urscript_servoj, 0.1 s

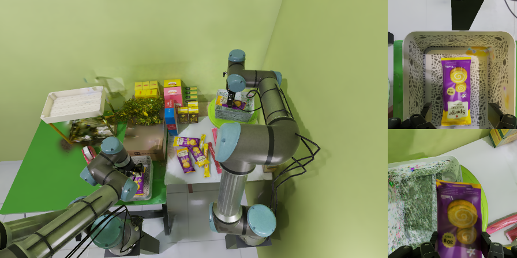R joints 80 -72 86 -103 -92 -77, 623 -287 225, -1 -4 -100, -92 38 -1, 59. L joints 56 -116 146 -120 -90 -34, 282 271 99, 0 0 -100, 1 100 0, 79. Camera -135 -48 1098, 56 -1 -83, -6 -100 -2
servoj([1.4020, -1.2575, 1.4940, -1.8059, -1.6098, -1.3472]) # right
rq_move(84) # right
servoj([0.9743, -2.0243, 2.5525, -2.0982, -1.5730, -0.5919]) # left
rq_move(26) # left

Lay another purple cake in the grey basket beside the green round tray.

servoj([1.3746, -1.1354, 1.3178, -1.7502, -1.6394, -1.5245]) # right
rq_move(82) # right
